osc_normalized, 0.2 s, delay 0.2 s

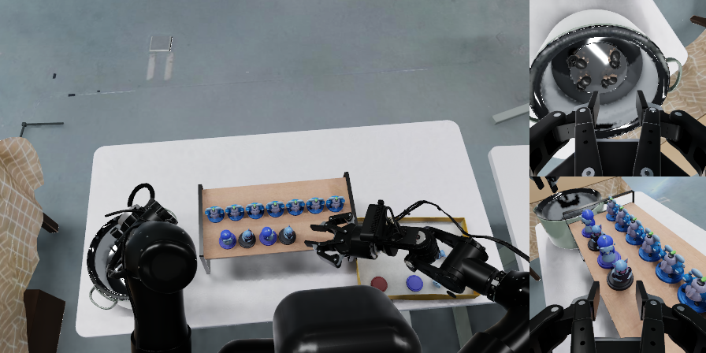R 369 -40 213, 27 83 -48, 93 -36 -10, 42. L 304 384 200, -1 29 -96, -76 63 19, 45. Camera 10 48 1278, 44 3 -90, 1 -100 -2

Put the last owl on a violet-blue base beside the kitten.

[-0.077, -0.137, 0.002, -0.030, 0.135, -0.176, 0.03, 0.000, 0.000, 0.000, 0.000, 0.000, 0.000, -0.03]
